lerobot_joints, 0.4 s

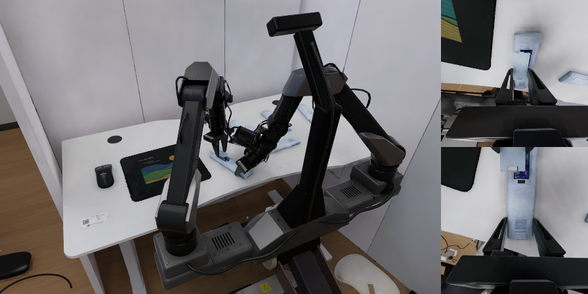R joints 64 132 -65 -4 -26 36, 240 36 13, 46 18 -87, 36 -93 0, 49. L joints -36 136 -105 56 -2 -58, 323 83 54, -9 -6 -99, 37 -93 2, 27. Camera -472 418 694, 75 -31 -59, -39 -92 0
{"right_j1.pos": 64.5, "right_j2.pos": 132.2, "right_j3.pos": -65.2, "right_j4.pos": -3.5, "right_j5.pos": -26.3, "right_j6.pos": 36.3, "right_grip.pos": 53, "left_j1.pos": -36.3, "left_j2.pos": 135.8, "left_j3.pos": -104.8, "left_j4.pos": 55.6, "left_j5.pos": -1.7, "left_j6.pos": -57.6, "left_grip.pos": 29}

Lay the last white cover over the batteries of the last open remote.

{"right_j1.pos": 64.5, "right_j2.pos": 132.2, "right_j3.pos": -65.2, "right_j4.pos": -3.5, "right_j5.pos": -26.3, "right_j6.pos": 36.3, "right_grip.pos": 39, "left_j1.pos": -37.7, "left_j2.pos": 140.2, "left_j3.pos": -108.5, "left_j4.pos": 55.6, "left_j5.pos": -1.3, "left_j6.pos": -59.0, "left_grip.pos": 23}
